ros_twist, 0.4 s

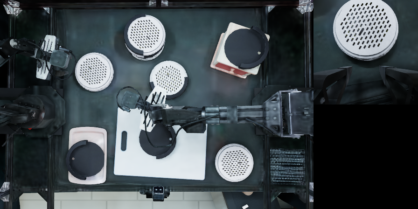R 23 43 71, 15 34 -93, -92 38 -1, 5. L 179 345 59, -9 -39 -91, -97 23 0, 49. Camera 2 -5 867, 3 1 -100, 0 -100 -1

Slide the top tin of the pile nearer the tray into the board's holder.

right_twist: {linear: {x: 0.080, y: 0.079, z: -0.001}, angular: {x: 0.15, y: -0.06, z: 0.07}}
right_gripper: {position: 0.004}
left_twist: {linear: {x: 0.000, y: 0.000, z: 0.000}, angular: {x: 0.00, y: 0.00, z: 0.00}}
left_gripper: {position: 0.050}
